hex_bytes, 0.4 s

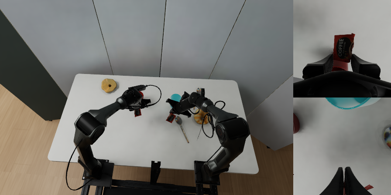R 138 930 463, -44 89 14, 81 46 -37, 2. L -69 919 485, -1 97 24, -97 5 -22, 37. Camera 1054, -1 86 52, 100 1 0

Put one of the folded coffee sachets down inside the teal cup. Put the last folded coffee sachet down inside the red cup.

ADB6136619A8C1F53AFFF43A73F8197AB373795AEF
